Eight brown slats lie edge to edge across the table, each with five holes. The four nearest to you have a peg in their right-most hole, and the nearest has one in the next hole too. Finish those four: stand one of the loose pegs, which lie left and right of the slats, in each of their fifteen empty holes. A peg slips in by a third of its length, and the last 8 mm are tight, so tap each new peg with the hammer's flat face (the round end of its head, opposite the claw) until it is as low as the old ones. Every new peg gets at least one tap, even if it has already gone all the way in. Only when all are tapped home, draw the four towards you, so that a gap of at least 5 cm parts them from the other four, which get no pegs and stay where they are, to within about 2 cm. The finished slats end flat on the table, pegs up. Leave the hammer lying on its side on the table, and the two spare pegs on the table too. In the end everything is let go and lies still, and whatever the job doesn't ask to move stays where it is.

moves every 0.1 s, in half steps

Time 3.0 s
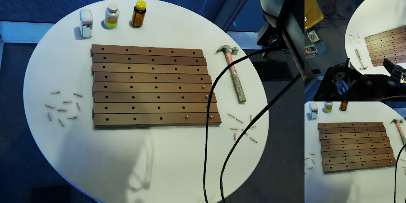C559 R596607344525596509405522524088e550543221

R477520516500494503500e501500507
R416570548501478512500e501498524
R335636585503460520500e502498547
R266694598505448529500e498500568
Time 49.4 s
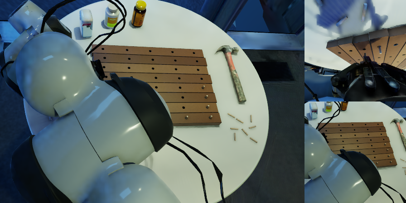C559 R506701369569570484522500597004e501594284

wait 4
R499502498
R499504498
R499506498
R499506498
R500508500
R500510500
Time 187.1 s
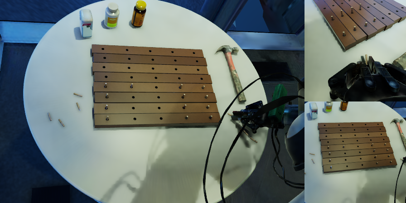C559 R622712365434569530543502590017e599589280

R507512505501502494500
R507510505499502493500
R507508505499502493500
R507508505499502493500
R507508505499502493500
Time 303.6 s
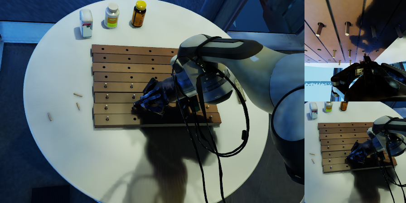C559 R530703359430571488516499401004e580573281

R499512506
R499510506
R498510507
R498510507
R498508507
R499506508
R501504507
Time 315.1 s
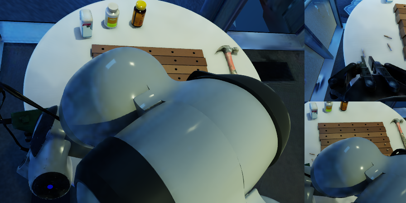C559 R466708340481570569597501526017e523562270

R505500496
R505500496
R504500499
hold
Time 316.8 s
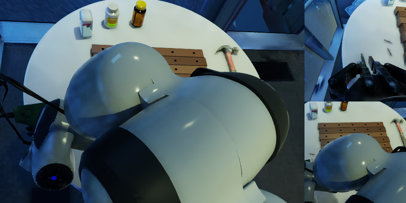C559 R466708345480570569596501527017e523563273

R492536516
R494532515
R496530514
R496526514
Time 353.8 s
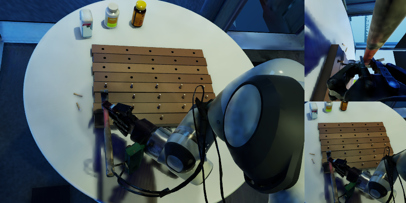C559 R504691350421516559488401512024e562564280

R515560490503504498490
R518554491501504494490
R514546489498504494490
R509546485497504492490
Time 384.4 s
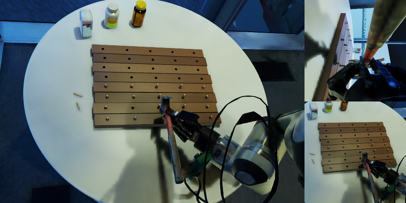C559 R551684348421513560490401508024e581564271

R488460563494502492490
R486486582494502492490
R489504570495504494490
R495522552495504497490
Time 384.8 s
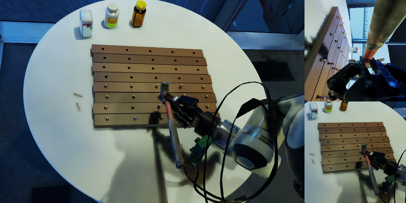C559 R548679356421515559487401509024e577561269

R502538532495506497490
R507548522495506497490
R509550518496506498490
R510568510498506497490
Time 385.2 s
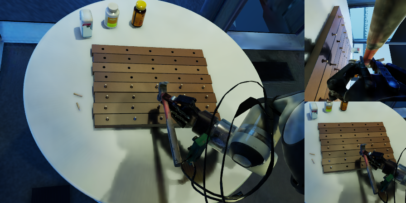C559 R548682357421516559488401510024e578564272

R514588502499506496490
R518600494501506494490
R521608488501506494490
R523584494501506494490
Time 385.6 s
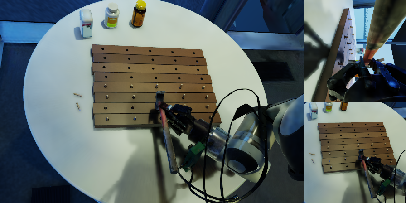C559 R548691355421515559489401510024e582569276

R522558503499506496490
R518554501497504492490
R514552499495504491490
R515552503495504491490
R515552509494504492490
R512510521494504492490
R508468532494504492490
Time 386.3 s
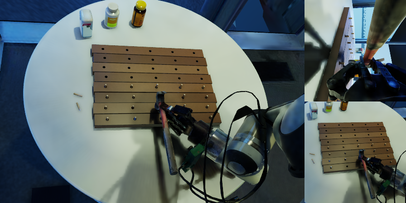C559 R548691355421513560490401508024e583570276

R504442535494504492490
R502422532494504492490
R498438540494504492490
R497464541494504492490
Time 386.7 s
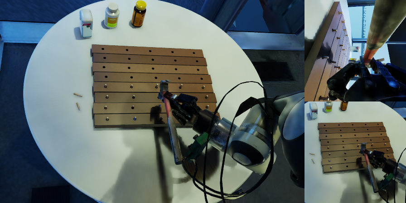C559 R549681360420513559489401508024e580565273

R495490539494506492490
R498506540495506494490
R500512538493506495490
R503512539495506497490
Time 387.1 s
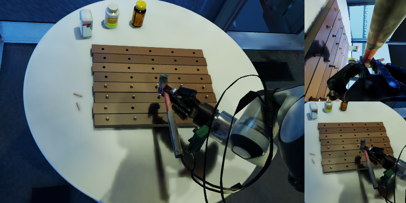C559 R548679363420515559488401508024e578564272

R504514540495506497490
R504514540495506497490
R504518540495506497490
R501518537495506497490
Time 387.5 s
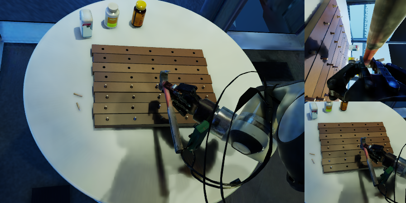C559 R548679366421515559488401509024e577564273

R502520532495506497490
R503520526495506497490
R503520523496506498490
R505518522496506498490
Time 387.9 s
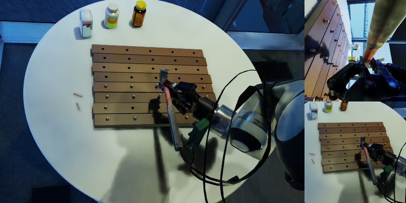C559 R548679368421516559487401510024e577564274

R502516519498504497490
R501512512
R501506507
hold
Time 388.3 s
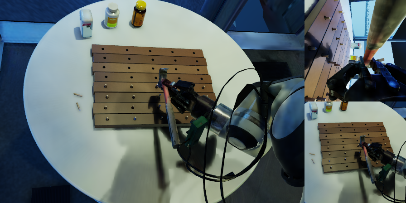C559 R548681370422517560486402511024e577566275

hold
R503498498
R502498496
R502498496
R502498496
R502498496
R502498496
R500498497
R500498497
R500496497
R499496496
R499514498
R499530498
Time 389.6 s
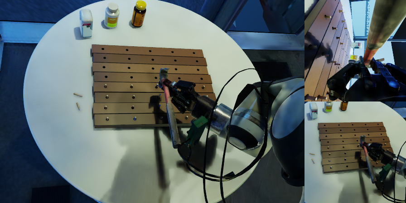C559 R549682370422518561486402511024e577566276

R501558489
R504584482
R507596477
R509600475
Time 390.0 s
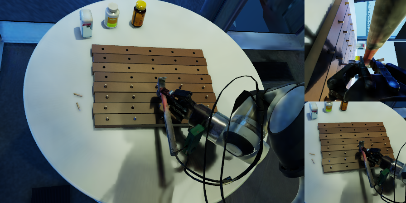C559 R549691366423519560486402513024e579570278

R509570488
R511550494
R507546492
R501546489
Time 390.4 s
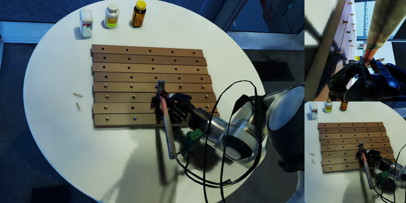C559 R549692366422516561488401510024e581572280

R502546493
R503546498
R500504510
R496462524
R494436525
R491414525
R488428546
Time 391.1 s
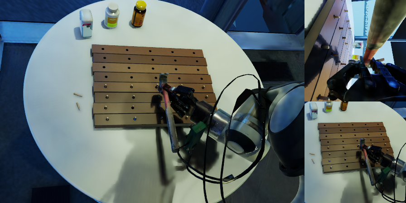C559 R550685370422516561487401510024e579570278

R481452563
R479478573
R482506558
R489526537
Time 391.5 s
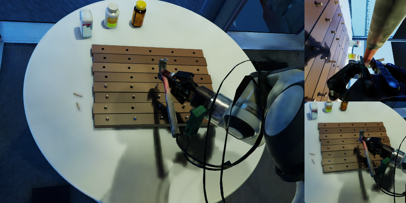C559 R547680378422518560485402510024e576567278

R495538522
R500542516
R504562505
R506578495
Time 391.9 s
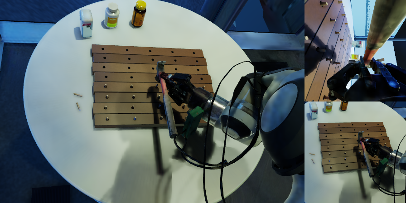C559 R547685378422518560486402512024e577570280

R509590488
R513596484
R514570492
R516552498
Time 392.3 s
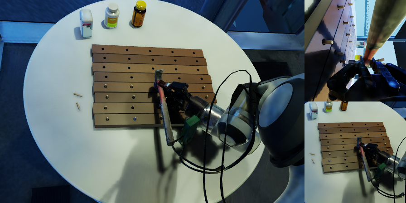C559 R547692376422516560488401510024e580575284

R509546495
R504546492
R505546496
R506546501
R503504513
R498462527
R498436530
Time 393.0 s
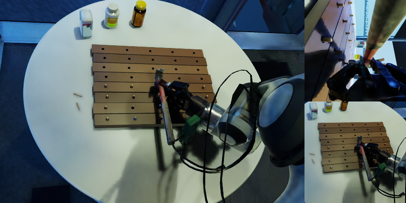C559 R548691377422516560488401510024e580575283

R494414528
R516430498
R538456467
R551482445
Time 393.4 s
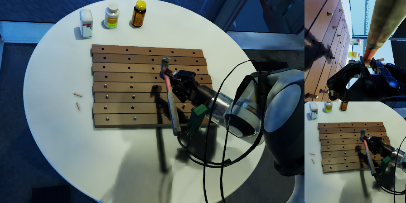C559 R551682379423517561486401510024e578570279

R565496431
R569496425
R561490429
R559486430
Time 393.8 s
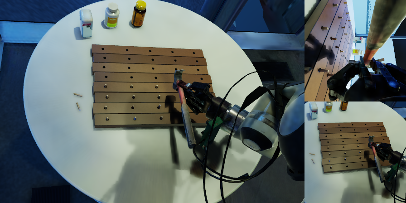C559 R562683370424519562485402512024e582568275

R559484430
R555484434
R534494450
R512504467
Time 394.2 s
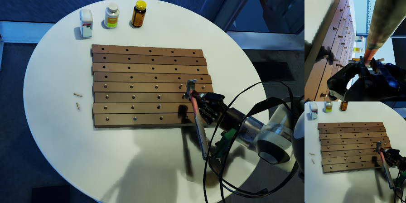C559 R572683363424519562486402513024e585568272

R492510481502494503490
R484516487504494502490
R488542481504494502490
R493568475504494502490
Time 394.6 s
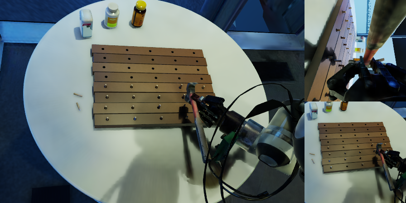C559 R572686361424519562486402513024e586569273

R496584470504494502490
R502592468504494502490
R508568478507494502490
R510554484
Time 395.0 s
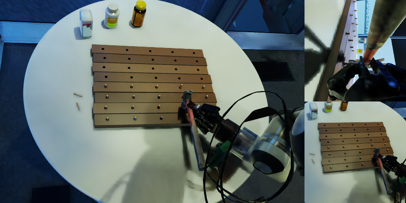C559 R571692359423516562488401511024e589574276

R504548482
R500546480498496497490
R500546484496496495490
R501546489496496495490
R497504500496496495490
R494462512496496495490
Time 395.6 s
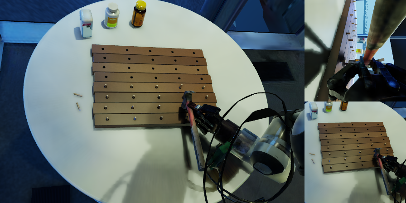C559 R572692359423515562489401510024e590574276

R493436513496496495490
R491414515496496495490
R490430526496496495490
R488456530496496495490
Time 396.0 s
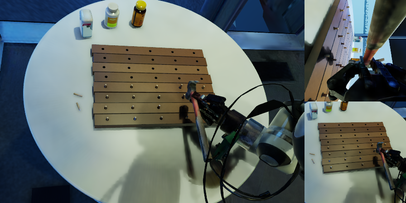C559 R572682363423516562487401510024e586569273

R486482531
R489500531
R492506532
R496506531
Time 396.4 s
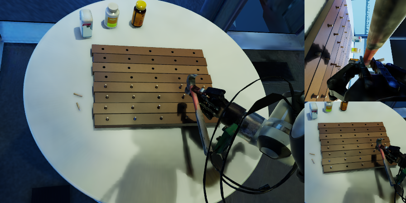C559 R571680367423518561486402510024e584568273

R498508532
R498510532
R499512534
R499512534
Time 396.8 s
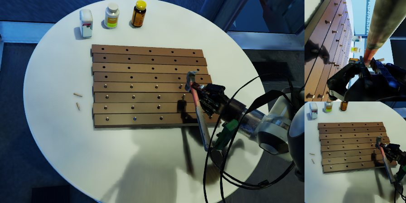C559 R571679369422518560485402511024e584568274

R500512528
R499512524
R499512518
R498512517
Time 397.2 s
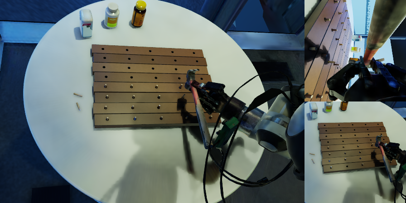C559 R571680371422518560485402511024e584569275

R498510514
R498510514
R497508512
R499506508
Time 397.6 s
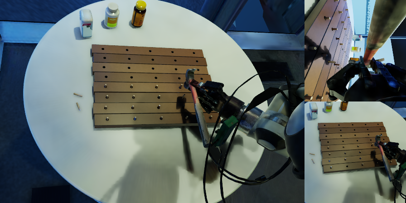C559 R571681372422518560486402511024e585570275

R501504504
hold
hold
R503496498
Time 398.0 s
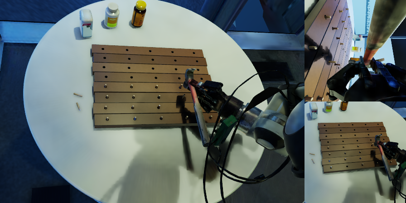C559 R571681373422518560486402511024e585571276

R503496498
R500496497
R500496497
R498496497
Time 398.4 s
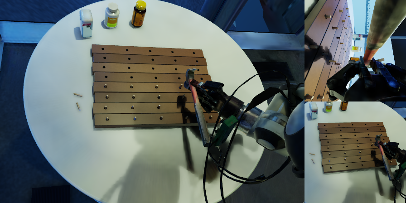C559 R571681373423518561486402511024e585571276

R498496497
R498496497
R498514497
R499532496
R503558488
R505584481
R510596477
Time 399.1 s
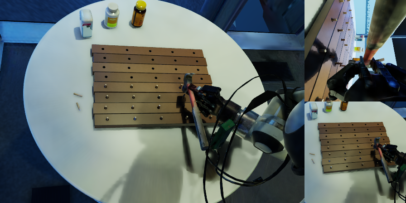C559 R571687371423518561487402513024e587573277

R511600476
R512574486
R511550491
R507546489
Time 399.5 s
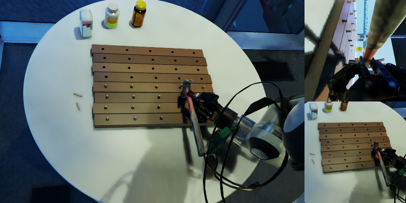C559 R571692370422515561489401511024e590578279

R502546486
R503546490
R503546495
R499504506
R496462518
R495436519
R494414518
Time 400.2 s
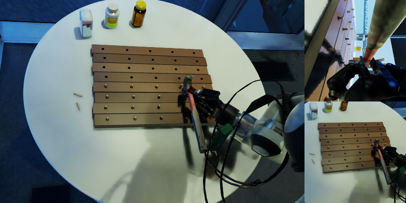C559 R572688372422515561488401510024e589576278

R468432492
R440458466
R433486454
R424498445
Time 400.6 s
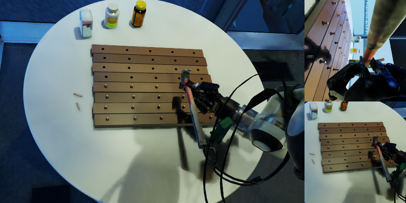C559 R566681371422516560488401511024e584569275

R421502442
R432500449
R429496446
R425494444502502493490
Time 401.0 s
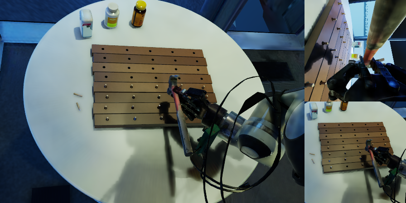C559 R555682364422516560489401512024e581566273

R435492450502502493490
R455502462502500493490
R476512476502500493490
R493518488503500495490
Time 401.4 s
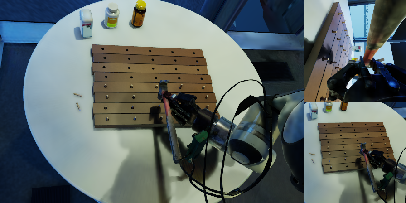C559 R548683359422517560489401513024e579564272

R498522494503502495490
R502548486503500495490
R505574478
R506592469
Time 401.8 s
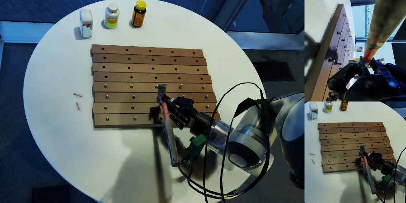C559 R548687358422518560487402513024e580566274

R513604464
R514580476
R513556484
R511552479
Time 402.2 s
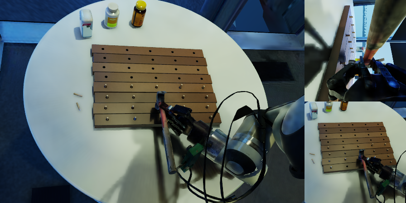C559 R548692355422514561490401510024e584570277

R508552471497498492490
R514552482497498492490
R518550491497498492490
R512550493497498492490
R508550497497498492490
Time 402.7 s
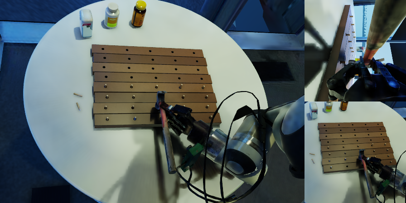C559 R549693356422514561489401509024e583570277

R502510506495498494490
R500466516495498494490
R498438520495498494490
R496412521497498492490
R513426533498498494490
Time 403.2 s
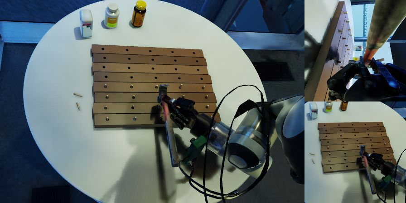C559 R550686360422515561489401510024e581567274

R532450544498500494490
R544478549
R556498558
R562506563
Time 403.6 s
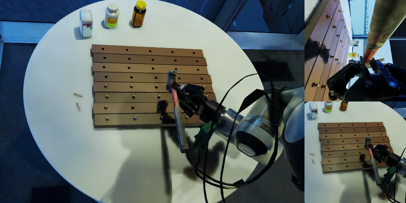C559 R555679368424516562487401510024e580565272

R564514564
R566520568499494498490
R567522569499494498490
R563522567497494500490
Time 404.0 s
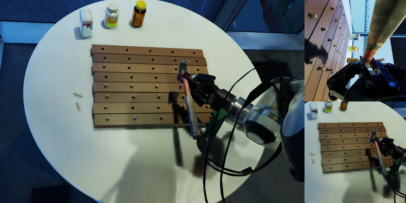C559 R565678378424517563487401511024e583569276

R544532547497494500490
R524540524499492498490
R511546507499492498490
R503544498499492498490
